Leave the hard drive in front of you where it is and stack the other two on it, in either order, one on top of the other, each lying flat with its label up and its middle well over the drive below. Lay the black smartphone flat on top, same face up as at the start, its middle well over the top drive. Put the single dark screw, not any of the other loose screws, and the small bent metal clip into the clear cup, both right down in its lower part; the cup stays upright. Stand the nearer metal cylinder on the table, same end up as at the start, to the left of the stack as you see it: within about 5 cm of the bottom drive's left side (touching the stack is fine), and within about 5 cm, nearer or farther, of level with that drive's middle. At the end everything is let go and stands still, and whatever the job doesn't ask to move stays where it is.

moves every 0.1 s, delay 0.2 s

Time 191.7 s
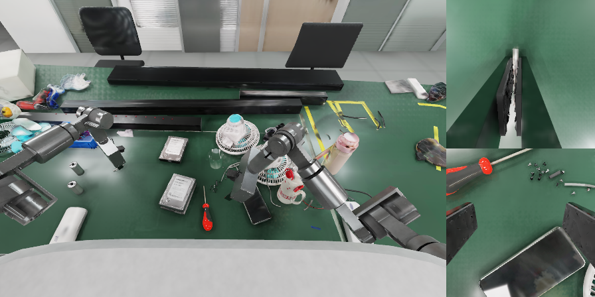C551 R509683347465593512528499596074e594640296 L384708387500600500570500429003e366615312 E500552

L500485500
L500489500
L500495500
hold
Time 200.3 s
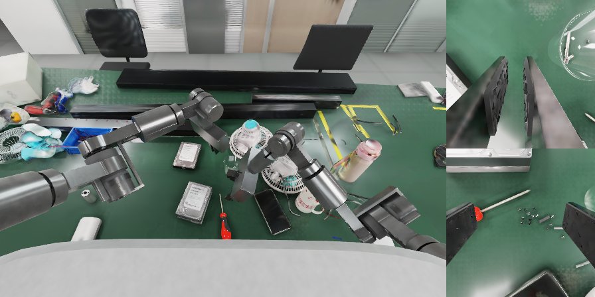C550 R509679350465593511528499596074e594635299 L494680396516598514570499429012e430595327 E500552

B509516500
B509517500
B509517500
B510517500
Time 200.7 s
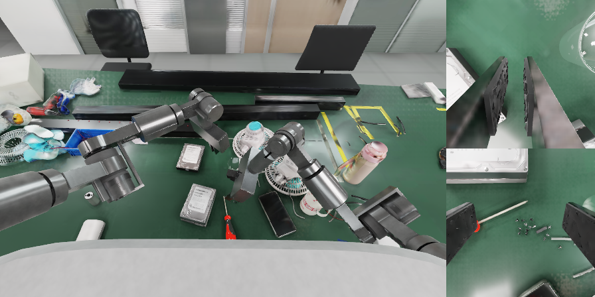C551 R506681348465593511528499596074e592637297 L492682394516598514570499429012e428597325 E500552

B510516500
B510516500
B509516500
B509517500
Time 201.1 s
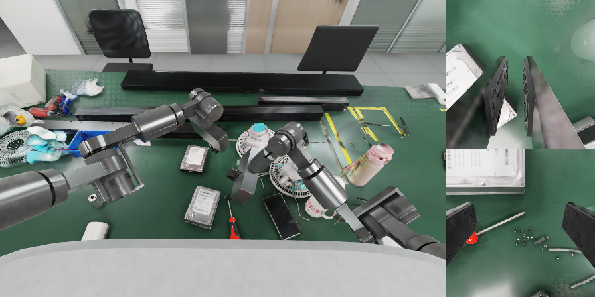C551 R508677346465593512528499596074e593634295 L494679392516598514570499429012e429594323 E500552

B509517500
B510517500
B510516500
B510516500
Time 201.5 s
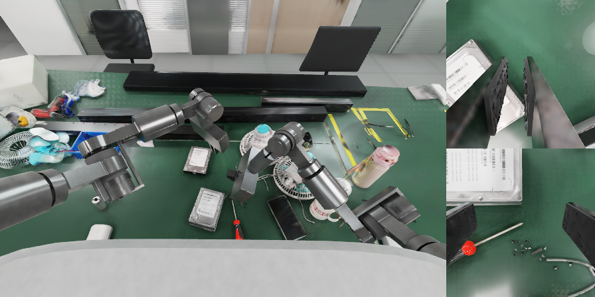C551 R511685349465593512529499596074e596642297 L497687396516598514569499428012e432602327 E500552

B510516501
B509517500
B509517500
B509517500
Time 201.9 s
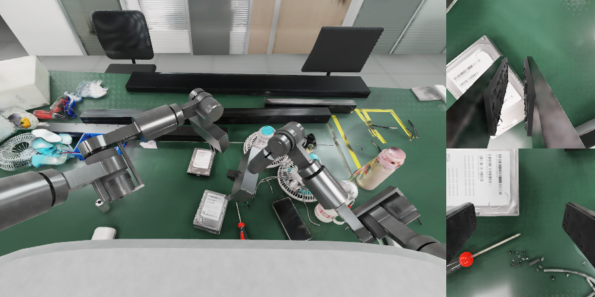C551 R510682343465593511528499596074e596639292 L496684389516598514570499429012e432599320 E500552

B510516500
B510516500
B507512500
B505508500
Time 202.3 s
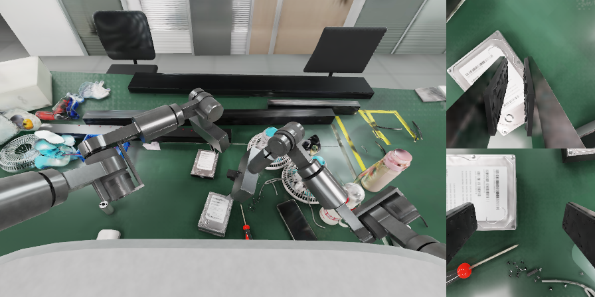C551 R509678354465593511528499596074e596635304 L495680401516598514571499429012e431595331 E500552

hold
hold
hold
hold
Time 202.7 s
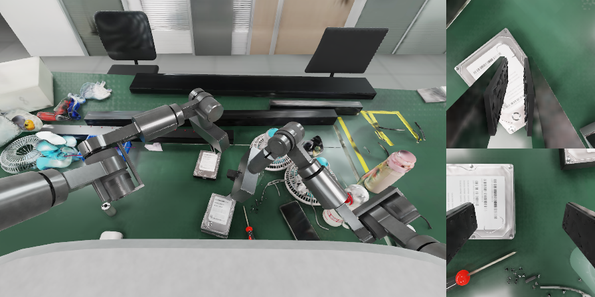C550 R509680350465593512528499596074e594636299 L494681397516598514570499429012e430597328 E500552

R499501509501498500460 L495501499501504500532
R497503518502498499460 L491502499502509500532
R494505535506498498460 L481504498504517500520
R492506550508496498462 L475505498505524500508
R492506555509495498479 L472507498505526500500e466521495
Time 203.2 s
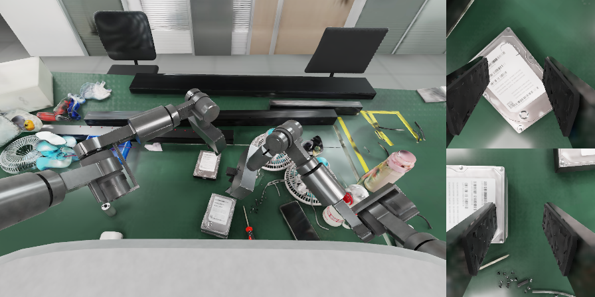C550 R508681356465593513526496597030e593634301 L492681397518597515561501421046e425599328 E500552

R491506555511495498500 L475505498506527500500e469520493
R492506548507497499500 L475506497506528500500
R493506541504498499500e477484510 L475505498506528500500
R494509529e479490504 L472506498505524500500
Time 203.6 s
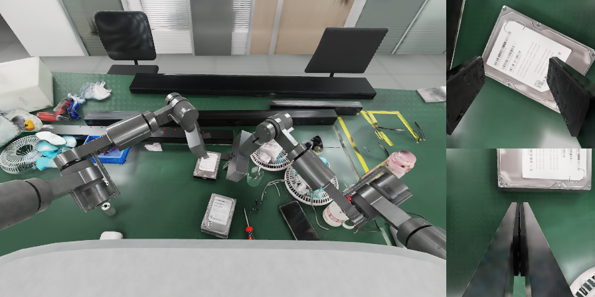C550 R505684379467592523519482597000e587627308 L481683396524596515523509403051e410607326 E500552

R495514517 L470507497504521500500e475511492
R498512508 L476512498502513500500e485514490
R499509502 L484516498501505500500
R499505500 L493513499
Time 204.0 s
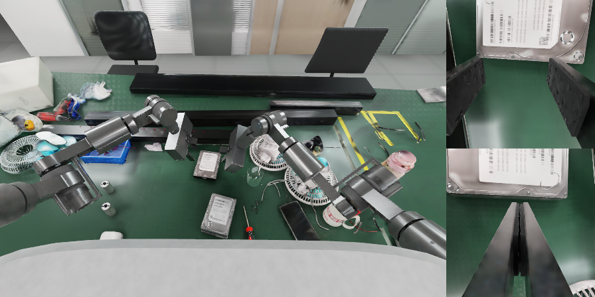C550 R503690390468591525517479596000e580623311 L469686395529595512488516402051e398610324 E500552

L497511500
L500505500
hold
hold
